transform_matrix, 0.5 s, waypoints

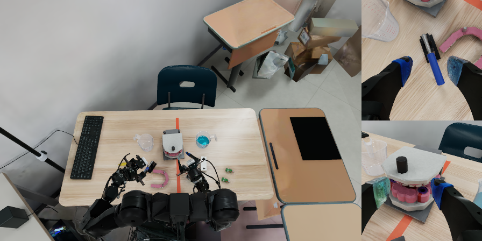R 314 -24 131, 87 49 -7, 49 -87 4, 47. L 250 183 145, 51 -42 -75, -77 -61 -19, 42. Camera -113 7 1295, 49 -2 -87, -2 -100 1
right matrix: 0.046 0.491 0.870 0.314 0.069 -0.870 0.488 -0.024 0.997 0.037 -0.074 0.131; gripper: 0.047
left matrix: 0.373 -0.773 0.513 0.250 -0.678 -0.605 -0.418 0.183 0.634 -0.192 -0.749 0.145; gripper: 0.042

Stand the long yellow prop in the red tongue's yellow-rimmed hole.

right matrix: 0.023 0.498 0.867 0.325 0.019 -0.867 0.497 0.004 1.000 0.005 -0.029 0.116; gripper: 0.046
left matrix: 0.346 -0.867 0.358 0.274 -0.866 -0.443 -0.235 0.213 0.362 -0.229 -0.904 0.110; gripper: 0.041
